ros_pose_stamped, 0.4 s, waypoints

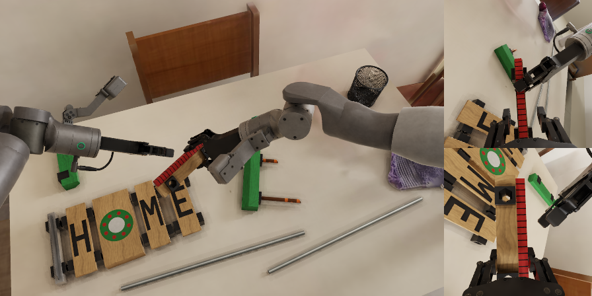R 511 -53 142, 28 74 -61, 62 34 70, 41. L 521 11 181, -13 -84 -53, -61 -35 71, 40. Camera 121 20 811, 50 -18 -85, -33 -94 0
right_pose: {position: {x: 0.5113, y: -0.0532, z: 0.1421}, orientation: {x: -0.367, y: -0.819, z: -0.440, w: 0.024}}
right_gripper: {position: 0.0409}
left_pose: {position: {x: 0.5207, y: 0.0111, z: 0.1813}, orientation: {x: 0.815, y: -0.314, z: 0.106, w: 0.475}}
left_gripper: {position: 0.0396}

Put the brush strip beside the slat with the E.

right_pose: {position: {x: 0.5116, y: -0.0511, z: 0.1442}, orientation: {x: -0.365, y: -0.820, z: -0.441, w: 0.022}}
right_gripper: {position: 0.0000}
left_pose: {position: {x: 0.5035, y: -0.0225, z: 0.1476}, orientation: {x: 0.814, y: -0.317, z: 0.105, w: 0.476}}
left_gripper: {position: 0.0405}
